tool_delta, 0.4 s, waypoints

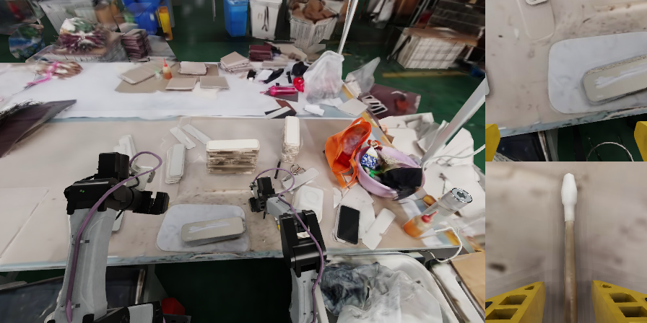R 86 866 537, -17 85 50, 95 0 32, 34. L -283 575 358, 4 88 48, 100 0 -9, 94. Camera 879, 2 73 68, 100 -2 0

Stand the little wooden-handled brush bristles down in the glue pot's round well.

R497501507500499501466
